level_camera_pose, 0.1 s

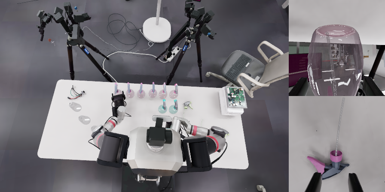R 230 1294 86, 6 97 -25, -42 -21 -88, 38. L -242 1300 471, -23 43 87, -97 0 -26, 85. Camera 1386, 0 95 32, 100 0 0
R557823271506597475458479412038 L440825368477543587403500474085

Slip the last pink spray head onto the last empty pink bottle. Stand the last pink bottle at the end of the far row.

L440824367477543587403500474085
